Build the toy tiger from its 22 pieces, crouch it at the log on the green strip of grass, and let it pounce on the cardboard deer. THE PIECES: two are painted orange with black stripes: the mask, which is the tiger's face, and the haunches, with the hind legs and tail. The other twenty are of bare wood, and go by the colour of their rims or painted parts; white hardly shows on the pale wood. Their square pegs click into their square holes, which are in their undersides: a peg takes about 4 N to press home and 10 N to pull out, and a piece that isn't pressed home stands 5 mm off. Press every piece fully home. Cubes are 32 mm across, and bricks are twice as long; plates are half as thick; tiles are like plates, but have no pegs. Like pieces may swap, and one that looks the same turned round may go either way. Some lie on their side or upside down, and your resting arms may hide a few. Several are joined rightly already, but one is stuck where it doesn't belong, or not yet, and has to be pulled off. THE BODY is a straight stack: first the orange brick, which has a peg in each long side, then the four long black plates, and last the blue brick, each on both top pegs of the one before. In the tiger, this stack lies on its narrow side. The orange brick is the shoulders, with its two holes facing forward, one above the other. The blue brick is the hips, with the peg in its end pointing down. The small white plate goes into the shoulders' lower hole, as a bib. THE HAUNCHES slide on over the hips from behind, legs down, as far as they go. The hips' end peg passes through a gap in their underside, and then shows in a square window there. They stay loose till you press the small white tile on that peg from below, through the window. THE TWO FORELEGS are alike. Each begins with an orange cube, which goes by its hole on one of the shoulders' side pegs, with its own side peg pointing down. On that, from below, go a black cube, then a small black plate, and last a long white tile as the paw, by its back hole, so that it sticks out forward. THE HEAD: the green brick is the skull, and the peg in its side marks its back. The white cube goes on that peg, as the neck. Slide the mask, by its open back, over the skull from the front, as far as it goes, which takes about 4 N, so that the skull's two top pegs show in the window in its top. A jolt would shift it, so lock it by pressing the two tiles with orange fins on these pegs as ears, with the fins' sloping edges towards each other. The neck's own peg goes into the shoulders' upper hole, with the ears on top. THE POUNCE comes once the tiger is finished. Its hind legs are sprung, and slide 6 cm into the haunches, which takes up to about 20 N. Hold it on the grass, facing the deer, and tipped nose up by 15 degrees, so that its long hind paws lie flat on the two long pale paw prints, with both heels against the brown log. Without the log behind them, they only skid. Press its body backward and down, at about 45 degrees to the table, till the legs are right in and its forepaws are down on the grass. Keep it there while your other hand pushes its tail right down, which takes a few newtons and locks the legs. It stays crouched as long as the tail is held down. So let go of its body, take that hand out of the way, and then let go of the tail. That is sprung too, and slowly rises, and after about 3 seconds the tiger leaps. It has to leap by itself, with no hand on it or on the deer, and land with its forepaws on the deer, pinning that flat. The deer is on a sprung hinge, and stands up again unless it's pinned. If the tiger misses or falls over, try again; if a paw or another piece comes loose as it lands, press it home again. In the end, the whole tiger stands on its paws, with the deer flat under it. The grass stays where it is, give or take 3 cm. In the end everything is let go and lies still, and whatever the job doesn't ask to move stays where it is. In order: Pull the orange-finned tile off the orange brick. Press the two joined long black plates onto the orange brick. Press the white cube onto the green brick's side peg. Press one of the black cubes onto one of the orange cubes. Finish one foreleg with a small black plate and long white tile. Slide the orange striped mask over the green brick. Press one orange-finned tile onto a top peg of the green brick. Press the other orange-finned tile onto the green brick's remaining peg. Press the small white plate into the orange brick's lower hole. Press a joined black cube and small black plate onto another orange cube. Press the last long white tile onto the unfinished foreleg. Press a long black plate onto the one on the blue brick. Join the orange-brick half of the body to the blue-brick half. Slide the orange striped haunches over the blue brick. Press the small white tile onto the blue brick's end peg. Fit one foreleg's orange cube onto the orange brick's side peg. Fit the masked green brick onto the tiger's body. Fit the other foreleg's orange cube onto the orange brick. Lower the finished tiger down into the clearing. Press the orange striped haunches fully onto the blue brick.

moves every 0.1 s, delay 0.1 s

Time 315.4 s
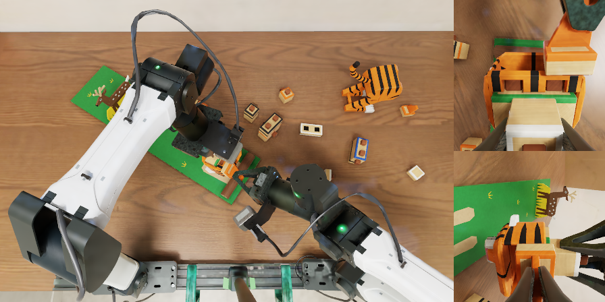C571 R504654287422542546460410514005 L494654303535593489452508412031

L498501502
L499501502
L499501501
L499501501
L499501501
L499501501
L499501501
hold
L500501500
L499502500
L499502501
L498502501
L498502501
L487512499489492491490
L475521497479486483490
L475523496480488485490
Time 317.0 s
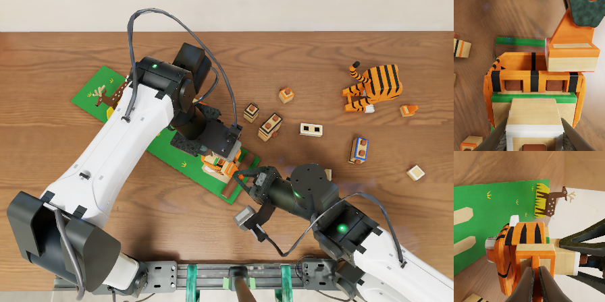C571 R503653287421542545460409514005 L492654304539591489456508411031

L486520496486494489490
L501515494491499493490
L505514491491500496490
L505513490491499497490
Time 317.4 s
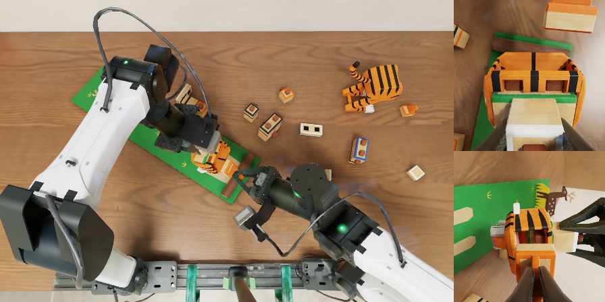C571 R503653287421542545460409514005 L487656305549586485463505407031

L507512489492499498490
L507512489492499498490
L508511489492499499490
L507510489492499499490
